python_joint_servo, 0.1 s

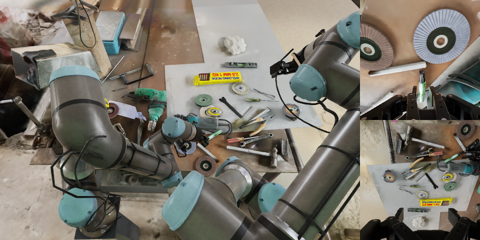R joints 45 -127 110 -94 -70 -41, 371 -389 434, 48 0 -88, 1 100 1, 87. L joints 20 -68 133 -189 -83 -10, 344 -138 54, 31 -49 -82, 85 53 0, 28. Camera -160 -17 969, 55 0 -83, -2 -100 -1
right.servo_j([0.784, -2.213, 1.912, -1.637, -1.230, -0.711])
right.gripper.move(0.087)
left.servo_j([0.347, -1.194, 2.319, -3.296, -1.454, -0.172])
left.gripper.move(0.028)

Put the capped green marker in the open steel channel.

left.servo_j([0.348, -1.133, 2.320, -3.359, -1.455, -0.171])
